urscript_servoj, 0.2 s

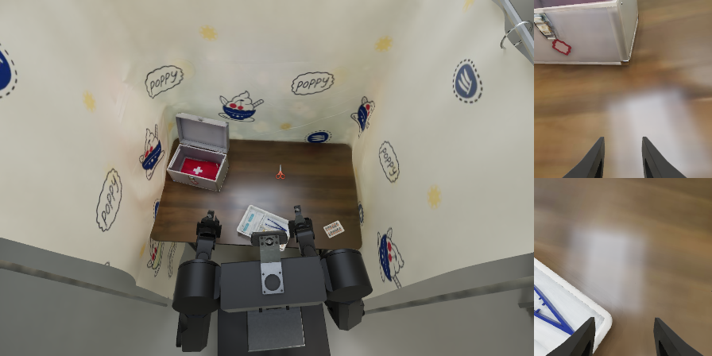R joints 13 11 23 -118 4 -19 66, 312 -146 76, 63 1 -78, 10 -99 7, 44. L joints -17 -12 0 115 1 -4 -39, 353 240 96, 85 -2 -53, -14 -97 -18, 29. Camera -112 20 1296, 48 -3 -88, -7 -100 0
servoj([0.2251, 0.1836, 0.4036, -2.0642, 0.0762, -0.3350, 1.1511]) # right
rq_move(144) # right
servoj([-0.2952, -0.2179, -0.0082, 1.9988, 0.0260, -0.0751, -0.6744]) # left
rq_move(181) # left

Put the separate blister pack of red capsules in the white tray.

servoj([0.2828, 0.1308, 0.3606, -2.0710, 0.1234, -0.4353, 1.0948]) # right
rq_move(130) # right
rq_move(179) # left
